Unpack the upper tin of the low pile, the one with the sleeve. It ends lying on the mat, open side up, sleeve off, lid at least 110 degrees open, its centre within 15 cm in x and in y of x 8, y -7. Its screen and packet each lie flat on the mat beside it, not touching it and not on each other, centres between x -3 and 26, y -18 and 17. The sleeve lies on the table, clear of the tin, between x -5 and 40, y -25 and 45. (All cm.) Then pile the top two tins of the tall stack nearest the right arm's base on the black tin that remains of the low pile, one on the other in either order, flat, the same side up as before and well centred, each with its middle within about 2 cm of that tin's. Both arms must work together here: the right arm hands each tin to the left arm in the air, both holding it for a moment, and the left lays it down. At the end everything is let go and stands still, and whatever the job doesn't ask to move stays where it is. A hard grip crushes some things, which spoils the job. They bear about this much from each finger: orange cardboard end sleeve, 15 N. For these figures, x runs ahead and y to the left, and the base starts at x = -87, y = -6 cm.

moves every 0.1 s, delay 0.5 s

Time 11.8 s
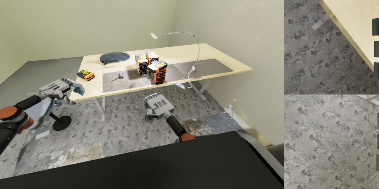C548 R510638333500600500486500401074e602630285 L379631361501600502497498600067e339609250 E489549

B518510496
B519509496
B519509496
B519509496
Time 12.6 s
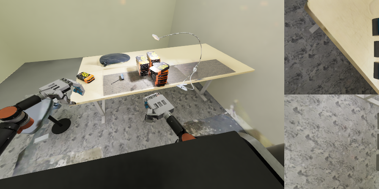C547 R510638334500600500486500401074e601630285 L379632362501600502498498600067e338610251 E489549

B519510496
B519510496
B519510497
B518510497
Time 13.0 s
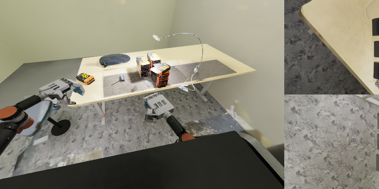C548 R513638333500600500485500401074e604630284 L382632362501600502498498600067e341609251 E489549

B518510497
B518510496
B519509496
B519509496
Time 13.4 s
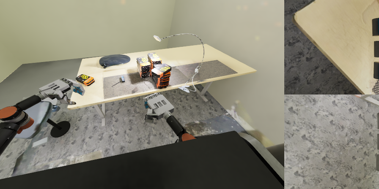C547 R510638334500600500485500401074e601630285 L379632362501600502498498600067e338610251 E489549

B519509496
B519510497
B519510497
B519510497
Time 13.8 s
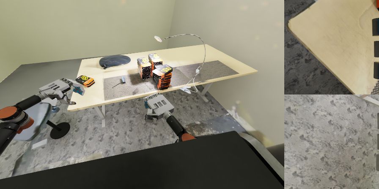C546 R510635335500600500485500401074e601627286 L379629363501600502498498600067e338607253 E489549

B519510496
B519510496
B519510496
B518510496
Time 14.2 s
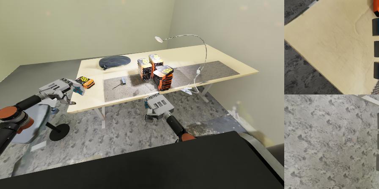C547 R513636335500600500486500401074e605628287 L382630362501600502497498600067e342608251 E489549

B518510496
B518510496
B519510497
B519510497
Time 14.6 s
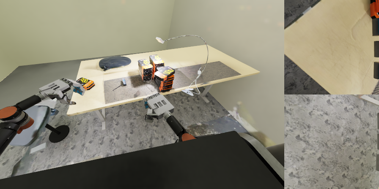C547 R512636332500600500486500401074e603628284 L380629359501600502497498600067e341607248 E489549

B519510496
B519510496
B519509496
B519509496
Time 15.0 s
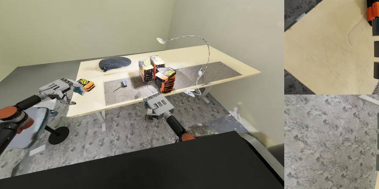C547 R512634333500600500485500401075e603627284 L381628363501600502499498600067e340606252 E489549

B519509497
B519510496
B519510496
B518510497
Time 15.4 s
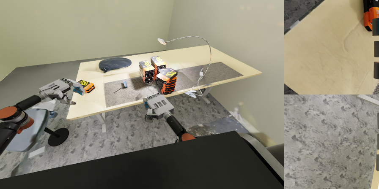C547 R512637336500600500486500401075e604629288 L381630363501600502497498600067e341608252 E489549

B518510496
B518510496
B519510497
B519510496
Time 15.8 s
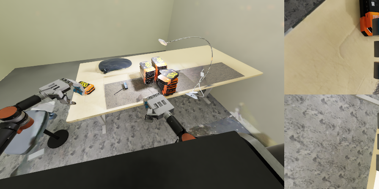C547 R509637335500600500485500401075e601629286 L378631364501600502498498600067e338609253 E489549

B519510496
B519510496
B519510496
B519510497
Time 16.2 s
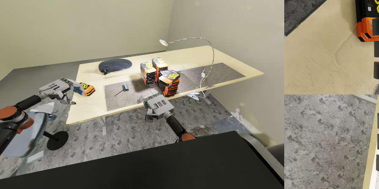C548 R511638330500600500488500401075e603630283 L380632356501600502496498600067e341610244 E489549

B519510497
B519510496
B518510496
B518509496
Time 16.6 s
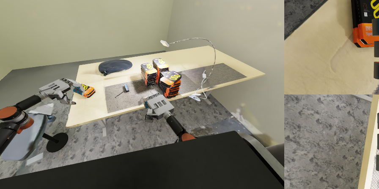C548 R508637331500600500486500401075e600630283 L377631359501600502498498600067e337609248 E489549

B518509496
B519509497
B519510497
B519510497
